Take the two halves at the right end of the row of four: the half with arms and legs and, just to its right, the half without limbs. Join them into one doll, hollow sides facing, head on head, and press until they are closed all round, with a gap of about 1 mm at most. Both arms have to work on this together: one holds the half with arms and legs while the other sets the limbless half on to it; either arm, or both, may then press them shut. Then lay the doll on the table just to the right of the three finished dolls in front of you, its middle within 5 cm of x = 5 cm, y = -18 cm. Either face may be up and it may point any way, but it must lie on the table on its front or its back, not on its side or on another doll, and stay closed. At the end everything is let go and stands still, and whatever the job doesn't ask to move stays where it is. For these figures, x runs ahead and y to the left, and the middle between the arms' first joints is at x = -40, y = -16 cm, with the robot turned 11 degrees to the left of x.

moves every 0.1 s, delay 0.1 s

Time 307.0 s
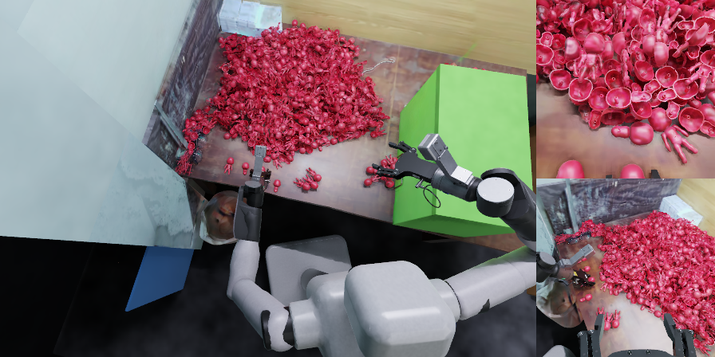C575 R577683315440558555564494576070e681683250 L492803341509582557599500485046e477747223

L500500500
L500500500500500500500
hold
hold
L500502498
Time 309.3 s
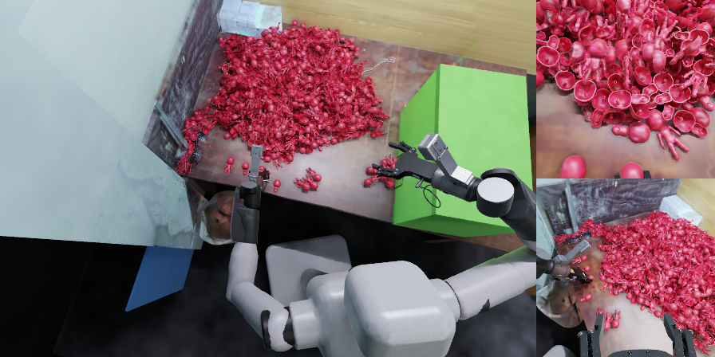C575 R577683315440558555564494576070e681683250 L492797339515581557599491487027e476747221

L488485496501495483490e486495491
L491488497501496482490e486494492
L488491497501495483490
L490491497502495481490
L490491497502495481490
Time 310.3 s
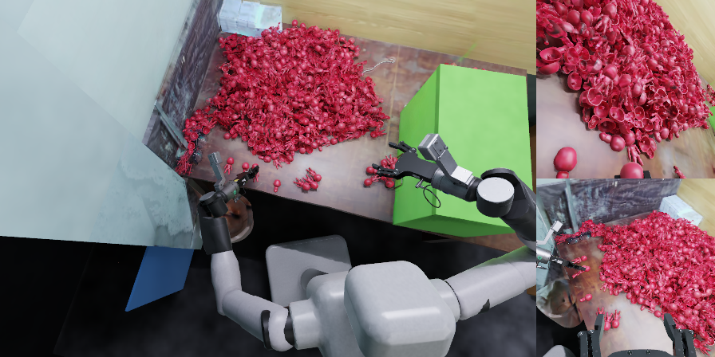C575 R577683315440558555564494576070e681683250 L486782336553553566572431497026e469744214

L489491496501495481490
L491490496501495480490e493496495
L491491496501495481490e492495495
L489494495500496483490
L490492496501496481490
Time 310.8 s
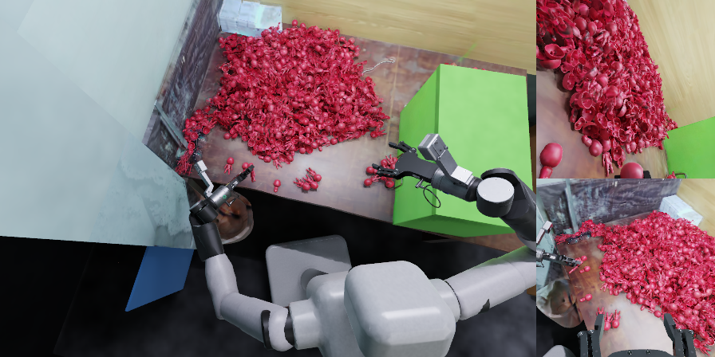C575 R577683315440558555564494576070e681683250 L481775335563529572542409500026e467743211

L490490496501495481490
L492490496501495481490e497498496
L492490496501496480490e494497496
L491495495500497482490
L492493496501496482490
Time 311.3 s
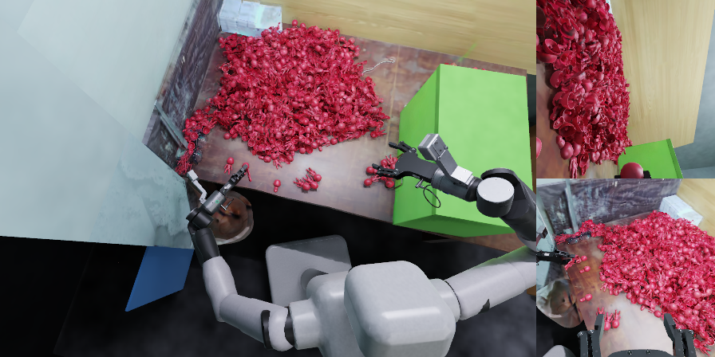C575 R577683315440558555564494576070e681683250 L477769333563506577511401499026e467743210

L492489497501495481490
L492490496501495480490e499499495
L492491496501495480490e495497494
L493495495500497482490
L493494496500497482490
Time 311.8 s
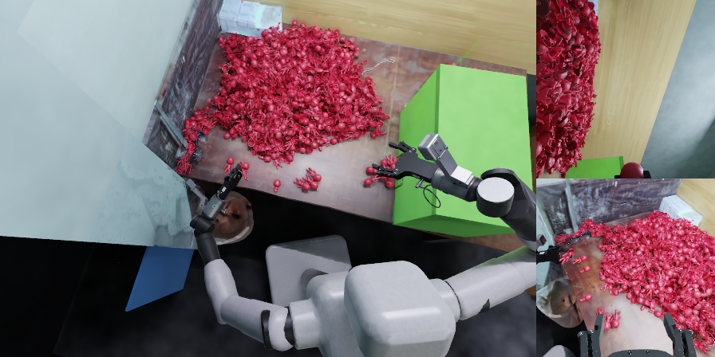C575 R577683315440558555564494576070e681683250 L473762332555482582476403495026e467744209

L493492496501496481490
L493491496501496481490e500500493
L493491496501496481490e497498491
L496496496500497486490
L498498497500498489490
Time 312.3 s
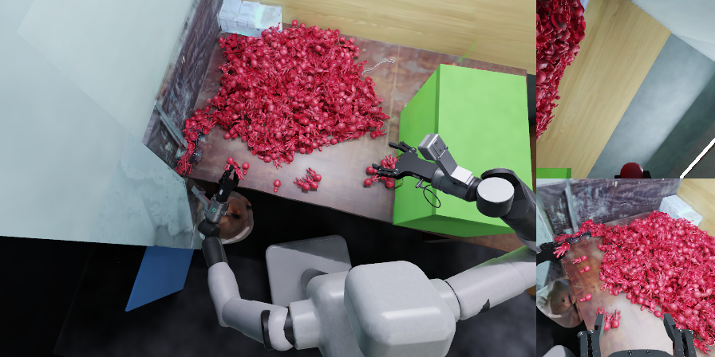C575 R577683315440558555564494576070e681683250 L468756330540464584445417490026e469745207

L500499498500499494490
L502501499
L502501500
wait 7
R497501502499500500500e498500504
R489504506497500503500e495501511
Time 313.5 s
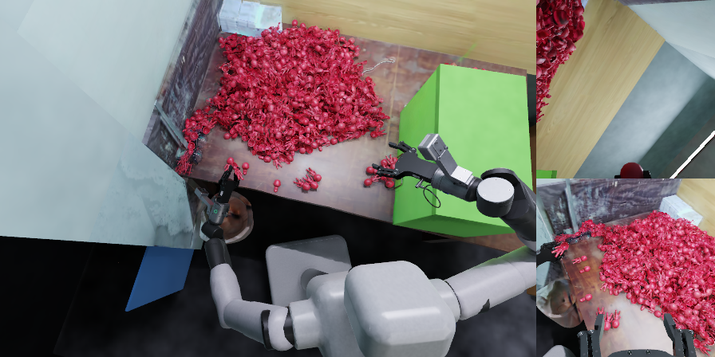C575 R577683315440558555564494576070e680683251 L468755329536461585440421489026e470745206

R477508511493500507500e490503520
R466517516489499509500e485505530
R455527520486499509500e478507538
R446539522483501509500e471508543
R439552520481502507500e464509546
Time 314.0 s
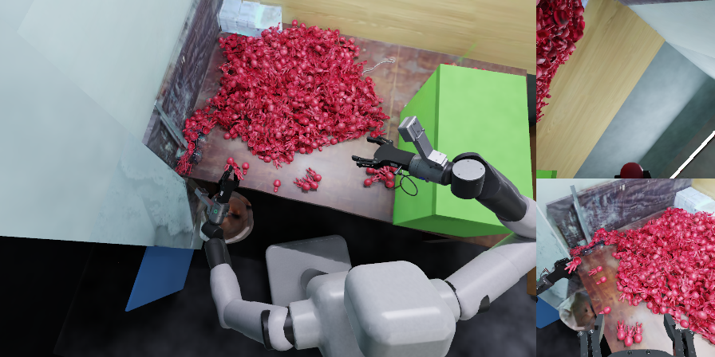C575 R562690323433557547565515575070e673686263 L468755329536461585440421489026e470745206

R434567515480503503500e456510547
R432581509480505499500e448511546
R433594500482506495500e442511542
R439602491485506491500e438511537
R448606484488507487500e434511530
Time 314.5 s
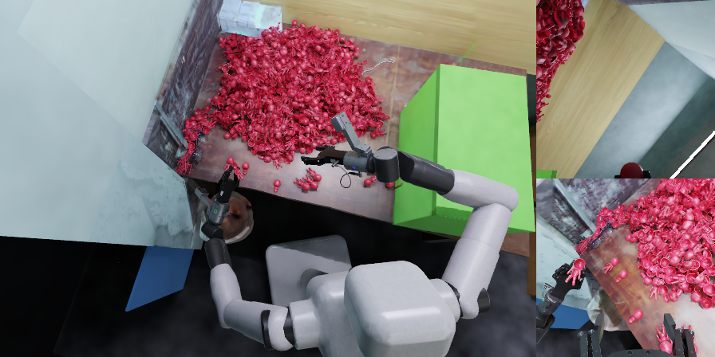C575 R528732330438570534573538556070e647691285 L468755329536461585440421489026e470745206

R459604480493507485500e432510524
R469597477498506484500e432509516
R480586479502505483500e435507510
R487572483506504484500e439506504
R492558488508503487500e445505499
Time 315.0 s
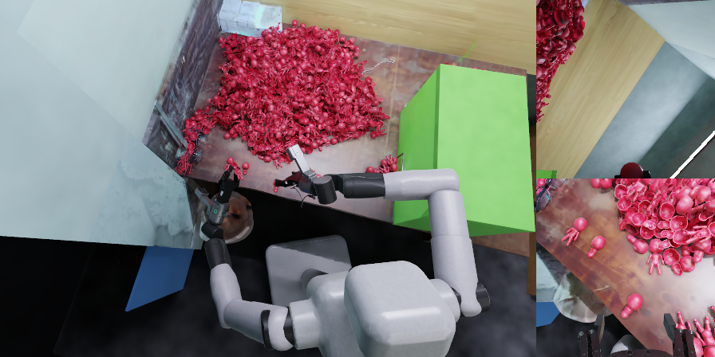C575 R515777322463584540588518544070e617695293 L468755329536461585440421489026e470745206

R494544492509502489500e453504496
R497531496509501491500e461503495
R497520497508500494500e472501495
R498511499505500497500e483501496
R499505500e493500498
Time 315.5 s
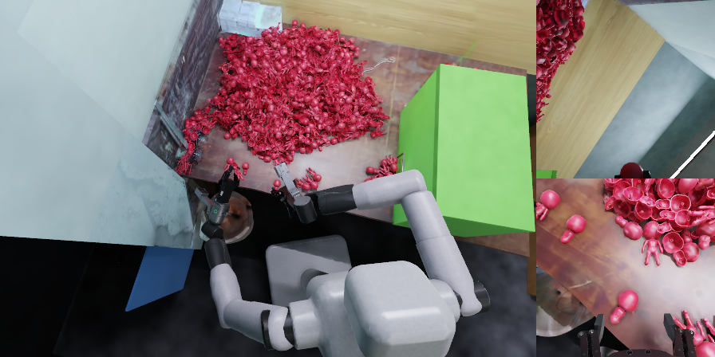C575 R513791320475582551590501543070e599696292 L468755329536461585440421489026e470745206

hold
hold
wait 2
R492504502e498511497
R482515510500500502500e498538489
R484530515500503501500e498557480
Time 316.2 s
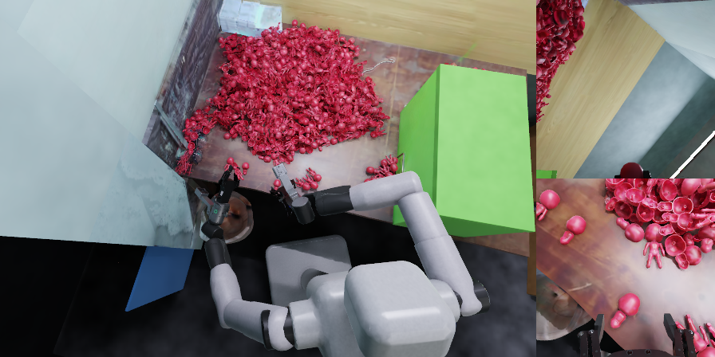C575 R509793323473580553589500545070e598701290 L468755329536461585440421489026e470745206

R499536510498506499500e499551480
R504523500497504499500e499526488
R501508497
hold
hold
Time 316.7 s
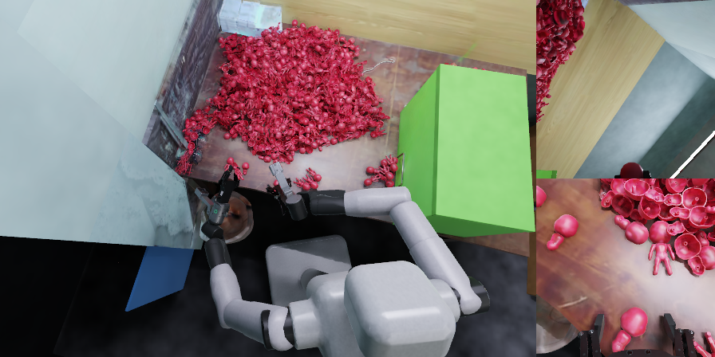C575 R509802325477582553592500540070e597715285 L468755329536461585440421489026e470745206

hold
R500501500
R500502500
R500503500
R500503500
R500503500
R500504500e502509496
R500504500e502510495
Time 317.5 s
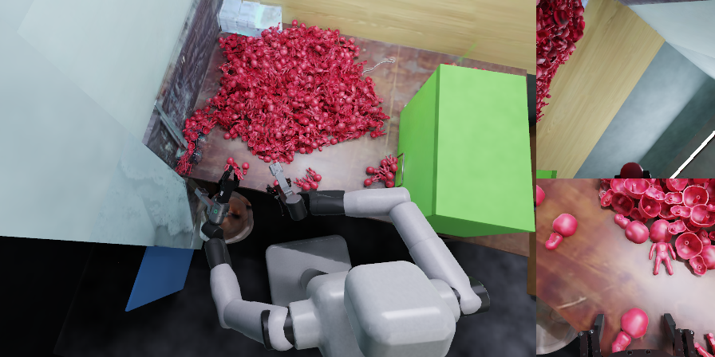C575 R508803326476581553591500541070e597716285 L468755329536461585440421489026e470745206

R502505499
R503506499
R500500500
R500500500500500500500
R501500500
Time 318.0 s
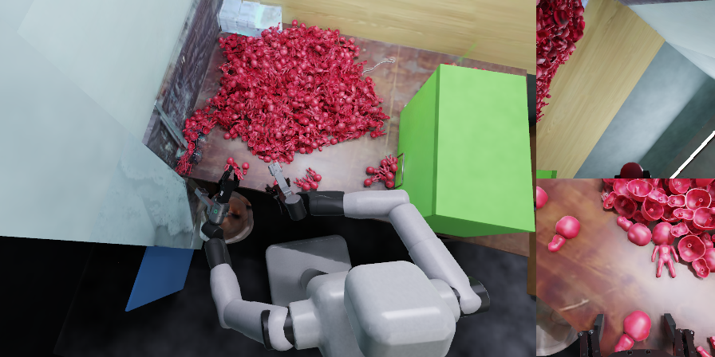C575 R508803326476581553591500540071e597718284 L468755329536461585440421489026e470745206

hold
hold
hold
R504499499500500499493
R507497498499500499493
R505498499499500499486
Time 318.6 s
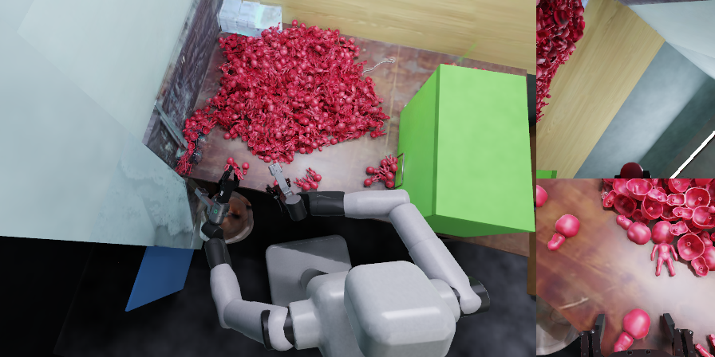C575 R508803325476581553591500541067e598717284 L468755329536461585440421489026e470745206

R502499501500501500486
R500499500500501500486
R500499500500500500486
R499499499500500500486
R499499499500500500486
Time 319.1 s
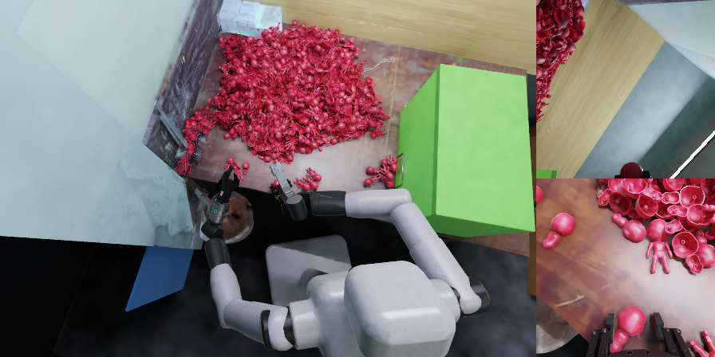C575 R510802325477582553592499540040e598717285 L468755329536461585440421489026e470745206

R499500500500500500486
R499500500500500500486
R500500500500500500486
R500500500500500500486
R500500500500500500493
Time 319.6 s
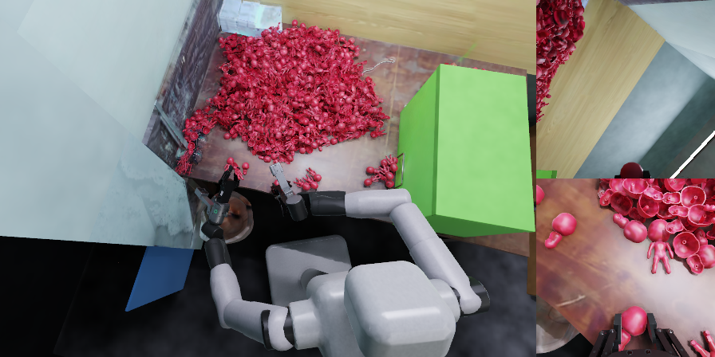C575 R509802325477582553592499540029e598717285 L468755329536461585440421489026e470745206

R500500500500500500493
R500487500500500500493
R500474500
R505456505
R511445508
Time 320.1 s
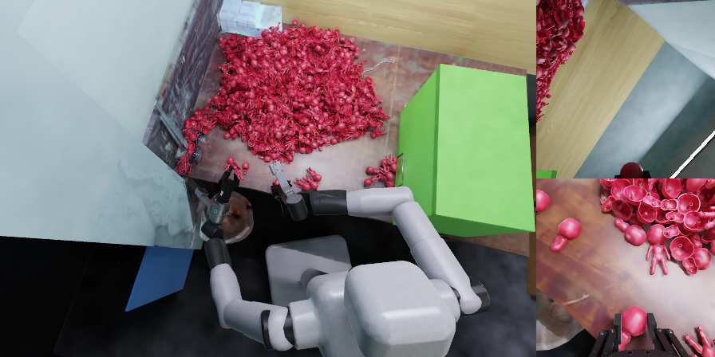C575 R510794324478582552592499540029e600714286 L468755329536461585440421489026e470745206

R508463508
R502485505
hold
hold
hold
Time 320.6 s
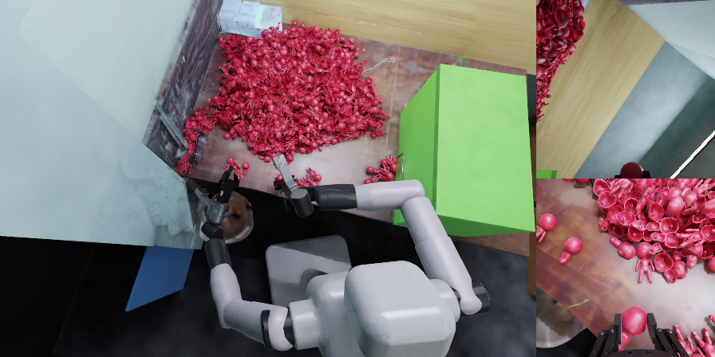C575 R512784326477582553592500540029e605709289 L468755329536461585440421489026e470745206

R499501500499500501490e501500500
R495501501499499503490e501500500
R489501502498497505490e501499501
R484500504497496508490e501499501
R479499505497496510490e502498501
R476497506496495512490e501498501
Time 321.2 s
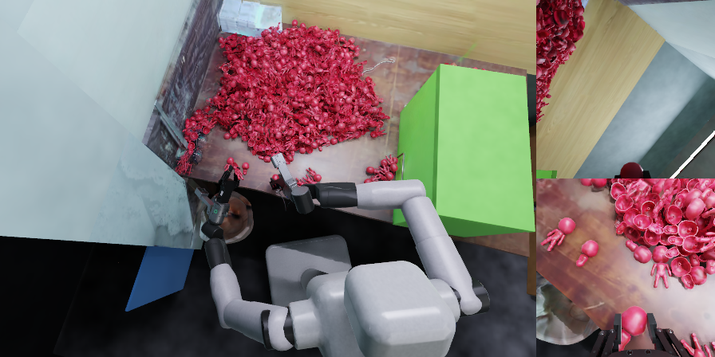C575 R505784327464580547588512545029e605709290 L468755329536461585440421489026e470745206

R473494506496494514490e502498501
R473491507496494515490e503498501
R472487507496493516490e503498501
R473483507496492517490e503498501
R475479507496492518490e503497501
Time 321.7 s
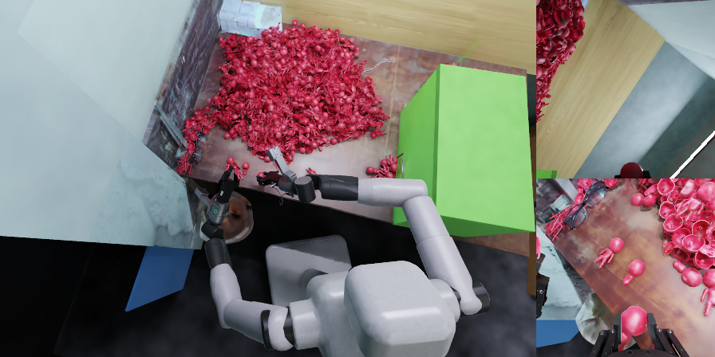C575 R490779328439571535575538554029e606708290 L468755329536461585440421489026e470745206

R478475507497493518490e503497501
R481473507498493517490e503497501
R484472505498492517490e502498501
R488471505499492516490e502498501
R492472505499493515490e502498501
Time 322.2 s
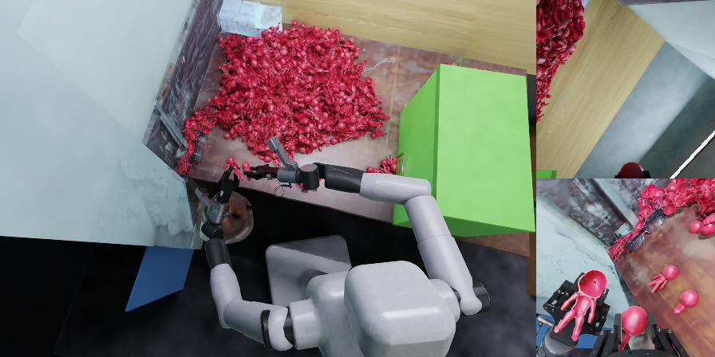C575 R479765329415548520550562561029e607707291 L468755329536461585440421489026e470745206

R494473505500494513490e502498501
R497477504500495511490e502498501
R498479502500495510490e502498501
R498483500500496507490e501498501 L499502500
R500492502500498503490e501499500
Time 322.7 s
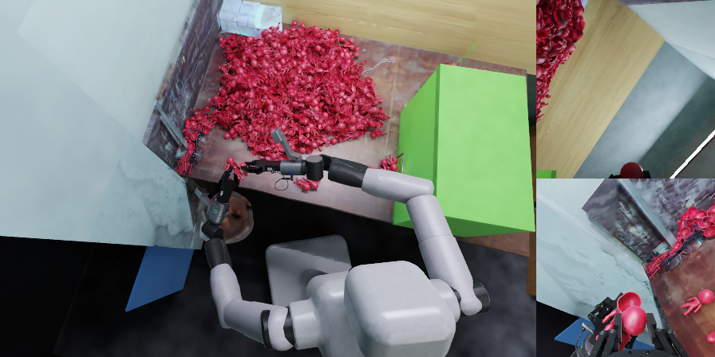C575 R476752330405528510528571565029e608706291 L468755329536461585440421489026e470745206

R500497501e501500500
hold
hold
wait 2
R496501501
R491501502
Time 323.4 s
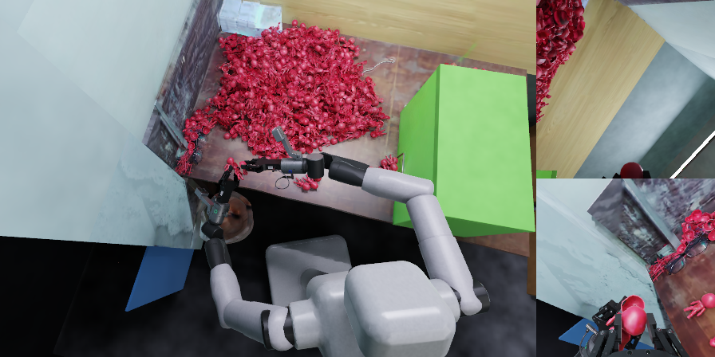C575 R476751330404527509527571565029e608706291 L468756329536461585440421489026e470745206

R489501502
R489500502500501501490
R491501502
R493501500
R495502499
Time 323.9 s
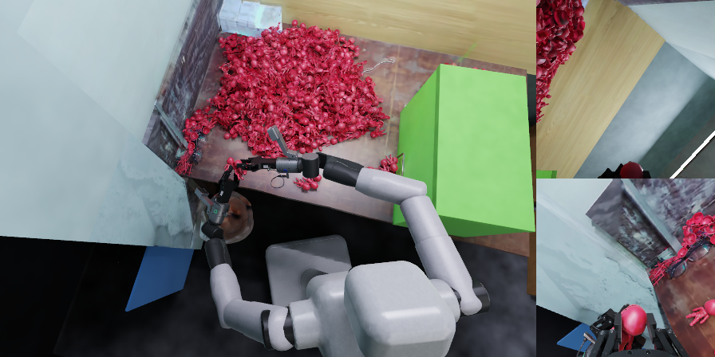C575 R471752332404527510527571565029e603707290 L468756329536461585440421489026e470745206

R495503498
R495504497
R495504497
R497502498
R496502497
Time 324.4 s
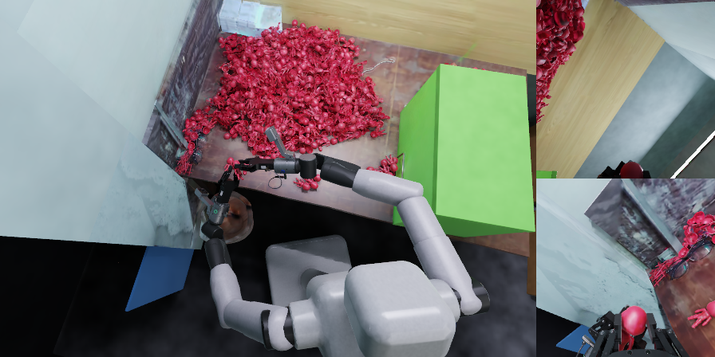C575 R470753331404527510527571565029e601708289 L467756329536461585440421489026e470745206

R496503496
R495503495
R495504495 L502499500
R495504496 L503499500
R496503496 L502500500
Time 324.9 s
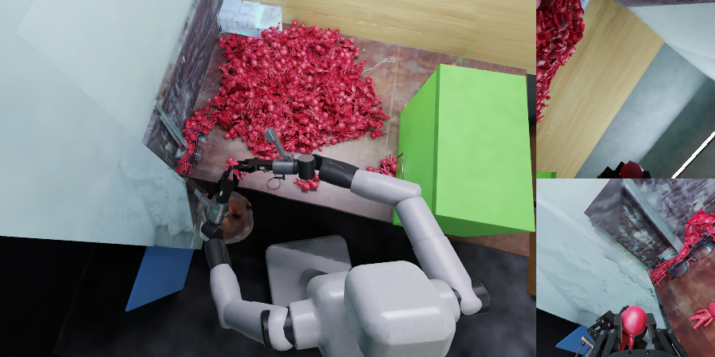C575 R469754331404526510527571565029e600708289 L467756330535461585440421489026e470745206

R496503496 L503499499
R496503496e498507497 L503499500
R496504495e498507497 L504499500
R496504495 L504498500
R496503495 L505497500
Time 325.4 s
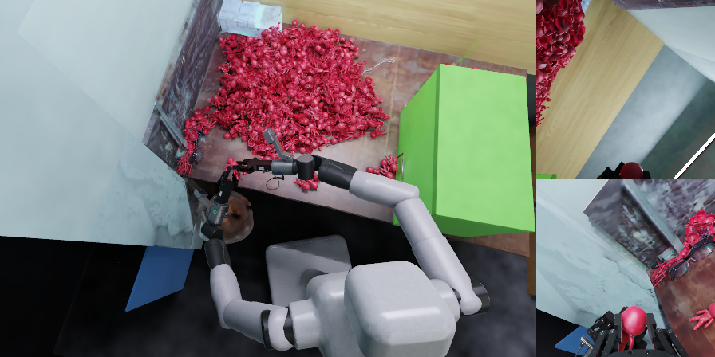C575 R468755331404526511527571565029e599710288 L466757329534462586440421489026e470745206

R495503494 L505496500
R495504494 L505496500
R495504494 L506496500
R495505493 L507496500
R496504493 L507496499
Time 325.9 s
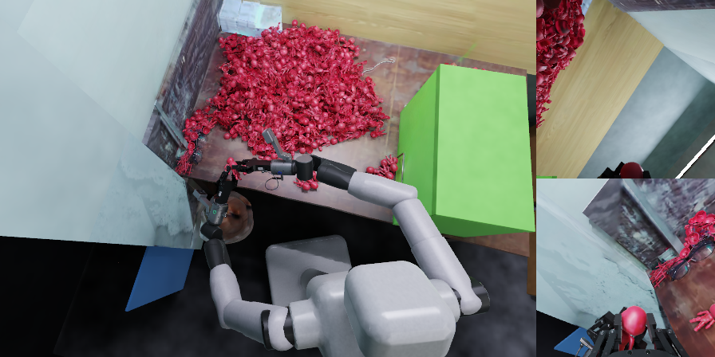C575 R467755331404526511527571565029e598710288 L465757330534462586440421489025e470745206

R497504493 L508496499
R497504493 L508495499
R497503493 L508495499
R497503494 L508495500
R497503494 L508495500
R497503494 L508495500
R497503494 L508495500
R497503494 L504498498
R497503494 L500502496501503500490
R497503494 L501501497501502500527
R498502496 L502499499501501500527
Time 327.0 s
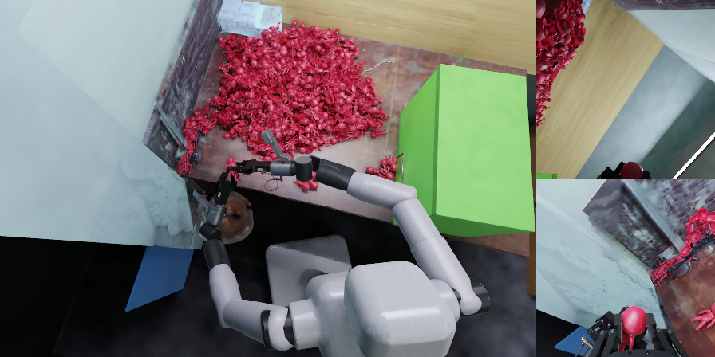C575 R466756330404527511527571565029e597710288 L465758328536462585440421489031e470745206

R498501497 L501499500500501500520
L499500500500500500505
hold
L498500501
L498500501
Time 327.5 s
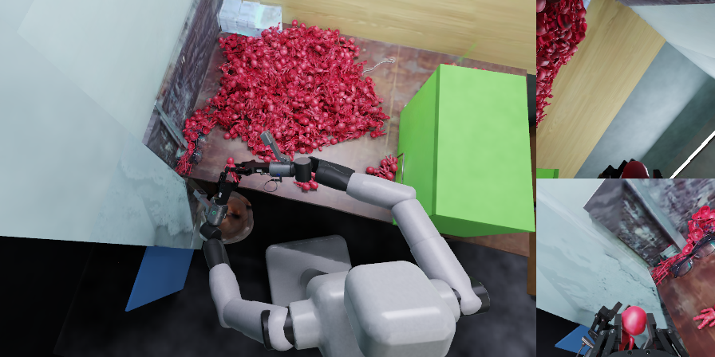C575 R466756329404527510526571565029e597711287 L466757328537461585440421490052e470745207

L493504494
L490509489
L489511489
L490509490e488492498
L492507492e485491498
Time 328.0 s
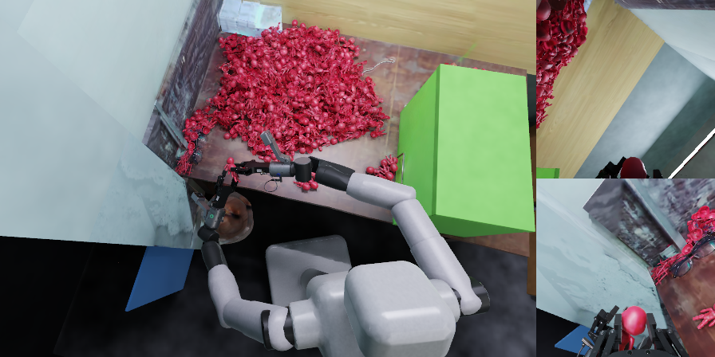C575 R466756329404527510527571565029e597711287 L462760324535460585439422488052e469744207

L496508494
L497507495
L496504495
L495504495e490493500
L494503495e488492501
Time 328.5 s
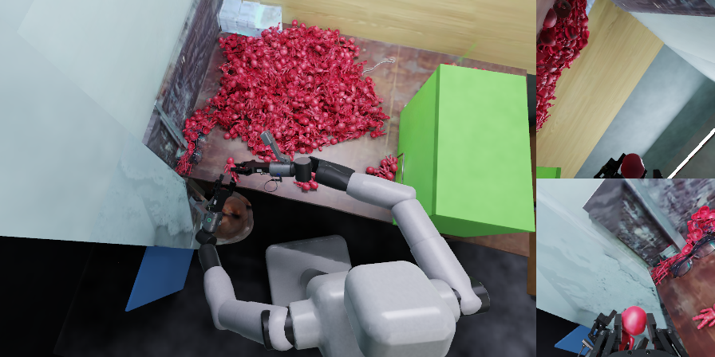C575 R466756329404527510527571565029e597711287 L460762322536461585439421489052e466742206

L498505497
L500503500
hold
hold
hold
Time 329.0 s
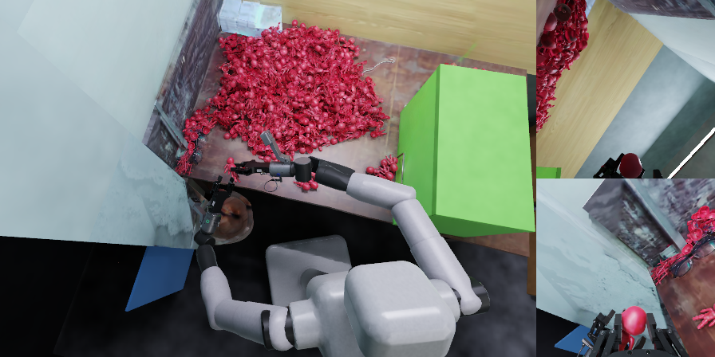C575 R466756329404527510527571565029e597710287 L459763321536461585440421489052e463741207

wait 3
R500500500501500499490e501499501
R501502502502502498490e502496502
R503503505503504496490e503493504
R507505508504506494490e505490505
R510506511505508492490e507488506
R515510511506510490490e508485507
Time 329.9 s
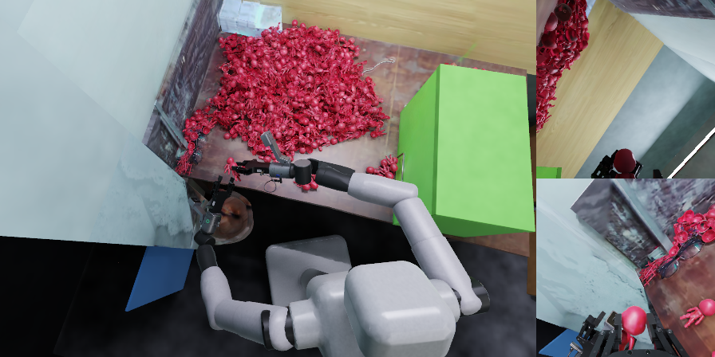C575 R468759332408534520539565566029e599707289 L459763321536461585440421490052e463741207

R522512512506512489490e509482508
R530516513506513487490e510480508
R540519515505515486490e511479508
R550522515504517485490e512478507
R561524514503519483490e512476507
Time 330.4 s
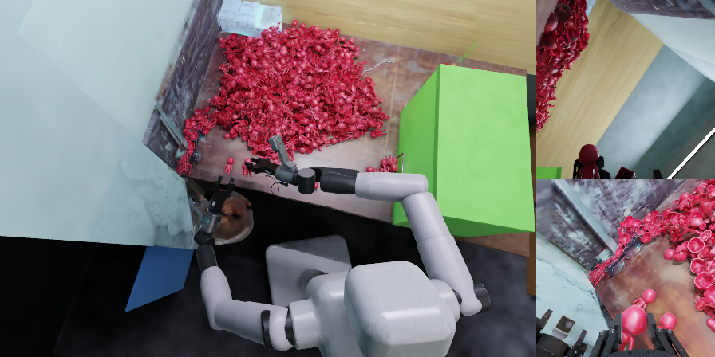C575 R483767339425549544565549557029e603699292 L459763321536461585440421490052e463741207

R571524511502520482490e512476506
R580523508502520482490e513476505
R589522505501521481490e513476504
R594519501500522481490e512477503
R594513496500522482490e512478502
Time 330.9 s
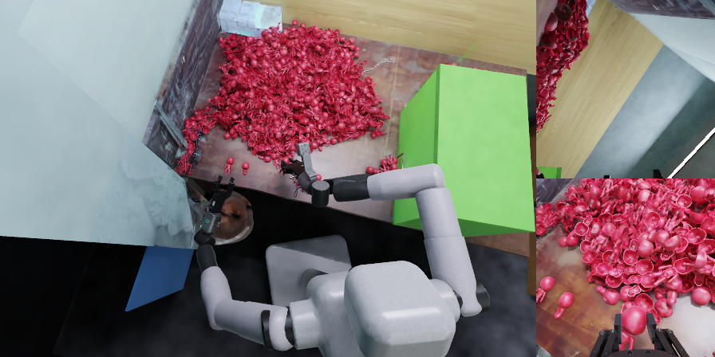C575 R523780343466566567594522527028e609688295 L459763321536461585440421490052e463741207

R592509491499521483490e511480501
R586505487499519484490e511482500
R576500486499516486490e509484500
R562498486499513488490e508487500
R547497489499510491490e506490499
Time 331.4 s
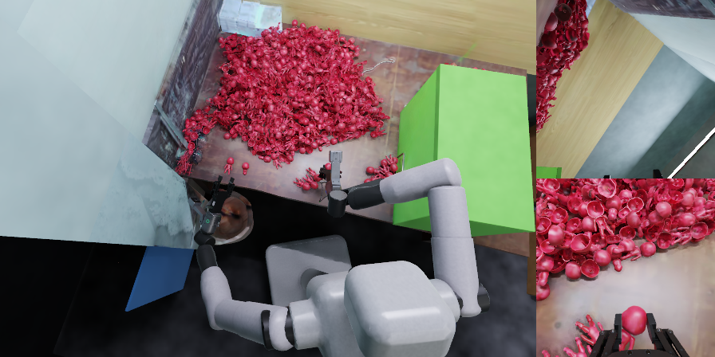C575 R566784338510571570600494492028e613680295 L459763321536461585440421490052e463741207

R527498493499506495490e503494500
R511498498500503498490e502497500
R503498500
hold
hold
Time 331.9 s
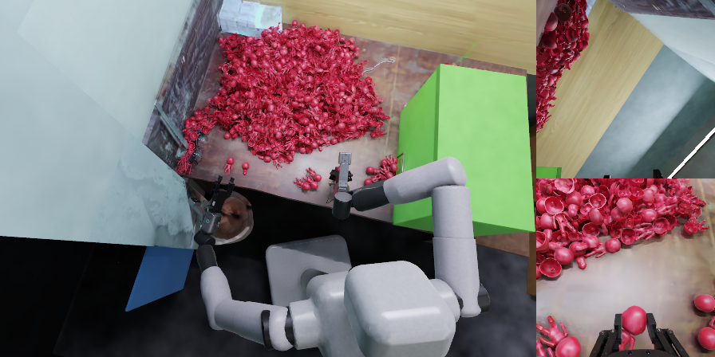C575 R576783335520570568598488485028e615678295 L459763321536461585440421490052e463741207

hold
R501506500
R500512500
R501516499e508522500
R500516499e511525500
R503518497
R501517498
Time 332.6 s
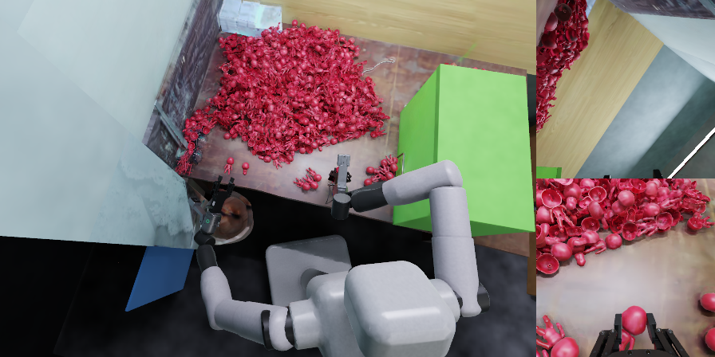C575 R576790335520570568598488485028e617686295 L459763321536461585440421490052e463741207

R500516499e508522498
R500514499e511523497
R503516497
R502516498
R500512499
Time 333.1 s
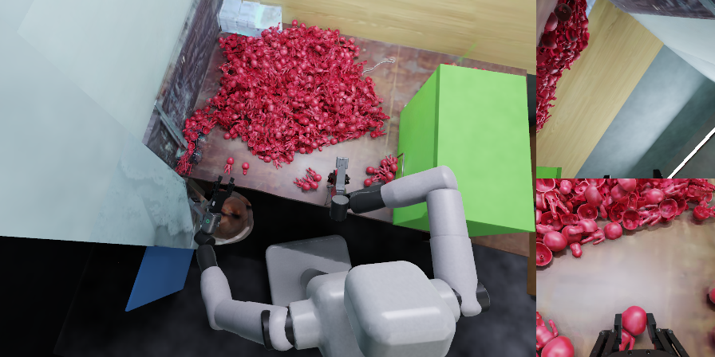C575 R576797335520570568598488484028e619694294 L459763321536461585440421490052e463741207

R499506499e504510498
R499502499e505507498
R501503498499501500521
R501502498499500500521
R501502499500500500515
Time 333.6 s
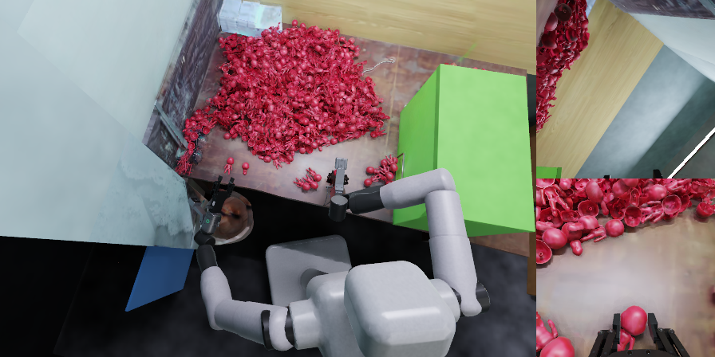C575 R576798335520570569598488484038e620696294 L459763321536461585440421490052e463741207

hold
hold
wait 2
R499480497
R499460495
R494447488500493501500
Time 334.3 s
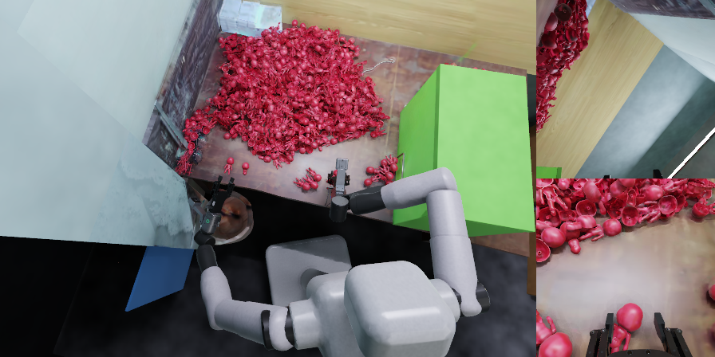C575 R576794334520570568598487484047e621694294 L459763321536461585440421490052e463741207

R491445480500486501500
R494465486501490501500
R499486497501497500500
R502498500
R501500500
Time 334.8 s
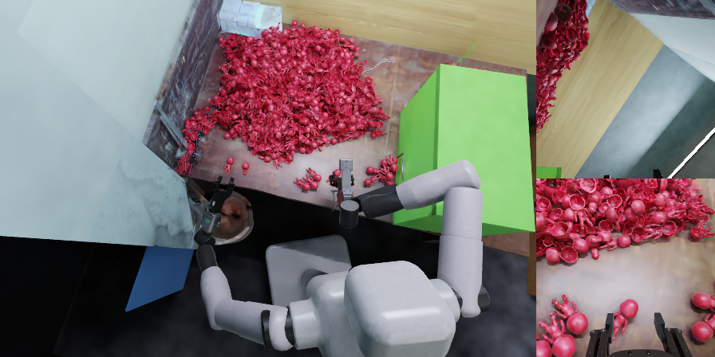C575 R574778328511570570599488496047e626681294 L459763321536461585440421490052e463741207

hold
hold
hold
hold
hold
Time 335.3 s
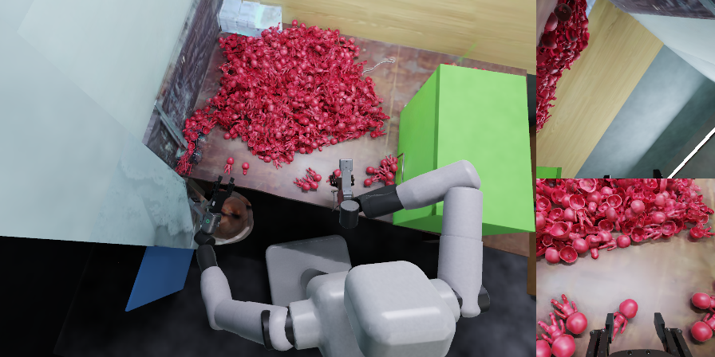C575 R574778328511570570599488496047e626681294 L459763321536461585440421490052e463741207

hold
hold
hold
hold
hold
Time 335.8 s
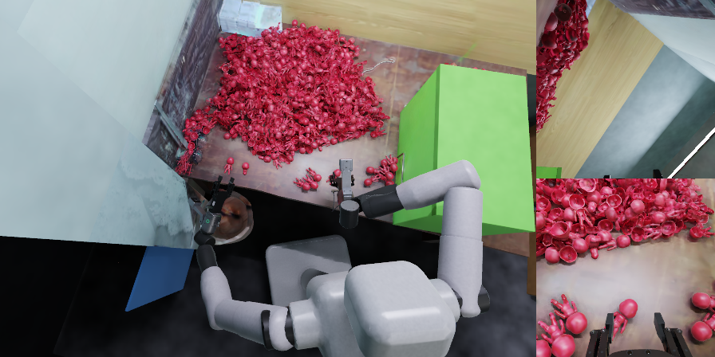C575 R574778328511570570599488496047e626681294 L459763321536461585440421490052e463741207

hold
hold
